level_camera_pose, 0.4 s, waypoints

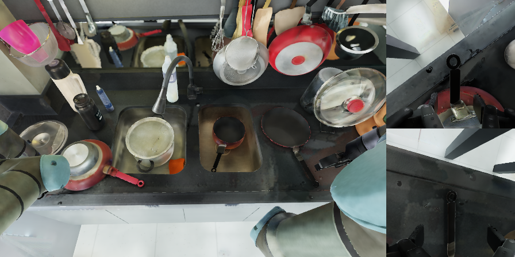R 470 669 280, -26 96 3, -94 -25 -23, 88. L -484 676 233, -7 100 -2, -81 -4 59, 54. Camera 922, 0 83 55, 100 0 0
R617667320474596503406475477088 L379669308493600498419496559054

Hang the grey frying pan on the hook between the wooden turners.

L379679308493600498420496560054
